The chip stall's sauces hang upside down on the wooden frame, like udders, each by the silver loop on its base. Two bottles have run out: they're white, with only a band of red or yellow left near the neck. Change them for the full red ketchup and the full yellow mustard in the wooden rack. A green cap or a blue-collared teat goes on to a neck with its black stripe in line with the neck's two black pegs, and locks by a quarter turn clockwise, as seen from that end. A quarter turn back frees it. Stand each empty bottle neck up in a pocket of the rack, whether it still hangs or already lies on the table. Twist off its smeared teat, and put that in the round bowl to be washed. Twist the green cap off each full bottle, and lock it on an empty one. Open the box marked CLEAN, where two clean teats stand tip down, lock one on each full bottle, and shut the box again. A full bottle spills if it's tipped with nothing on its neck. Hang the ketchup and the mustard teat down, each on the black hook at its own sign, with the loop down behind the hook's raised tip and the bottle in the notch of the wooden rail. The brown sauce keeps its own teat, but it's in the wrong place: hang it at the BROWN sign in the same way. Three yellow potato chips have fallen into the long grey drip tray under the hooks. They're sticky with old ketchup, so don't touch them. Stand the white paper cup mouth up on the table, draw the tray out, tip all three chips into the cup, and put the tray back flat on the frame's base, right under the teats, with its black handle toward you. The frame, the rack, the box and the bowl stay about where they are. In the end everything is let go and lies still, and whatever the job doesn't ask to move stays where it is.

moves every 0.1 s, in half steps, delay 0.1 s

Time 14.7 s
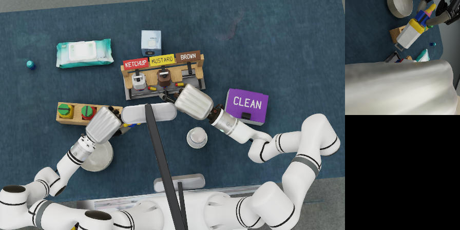C579 R501830321432573509432433530066e604787285 L467833306572567516550433556035e396783245

R497516510530500479500 L457524528473508528490
R495518512530500479500 L457520530475508530490
R495520512530500479500 L459518528475508530490
R495522512528500478500 L459514526475508530490
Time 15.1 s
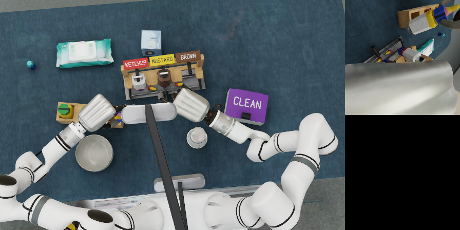C579 R501833324444578527422439516066e602788285 L459838311559581497564456563035e396767251

R495524514528502478500 L459512526477508530490
R493524513530502479500 L462508523477508532490
R491524513530500479500 L466506521475506532490
R491524515530500479500 L470504519477506532490
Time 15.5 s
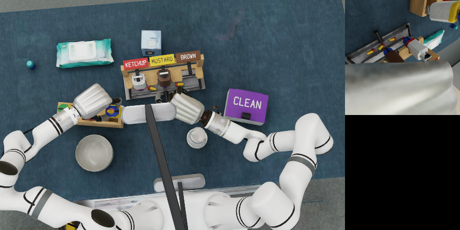C579 R500838327457578545414450505066e600791286 L452840316541589478573483566035e401754258

R491524515530500479500 L474504518477508532490
R491524513528500478500 L485502511486504519490
R491524515528502478500 L493500505499502508490
R493522515530502479500 L496502498
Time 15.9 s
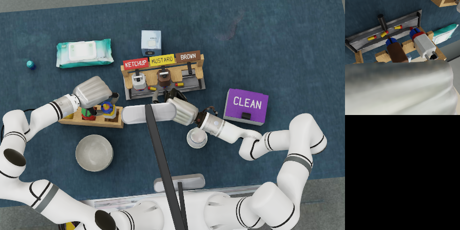C579 R499842331470572562407464496066e597794286 L449840318527591468576500565035e406746263

R493522515530500479500
R493520515530500479500
R491518513528502480500
R493512507515500487500
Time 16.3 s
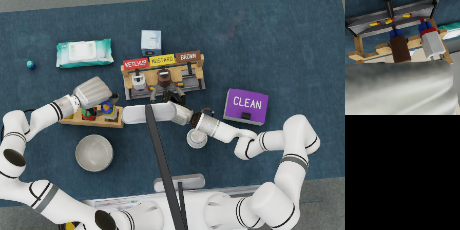C579 R498846334481560578402480491066e594797286 L449840318527591468576500565035e406746263

R495510506513500489500
R497510510519502486500
R495512508519500486500
R497510510520500484500
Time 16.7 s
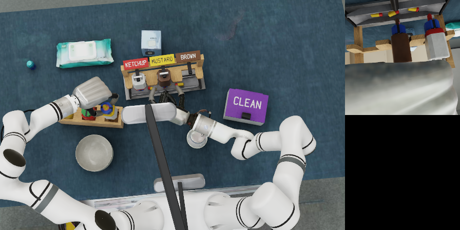C579 R497848335486552584401490490066e592800286 L449840318527591468576500565035e406746262

R497510512524500482500
R497508508519502486500
R498504504509500493500
hold
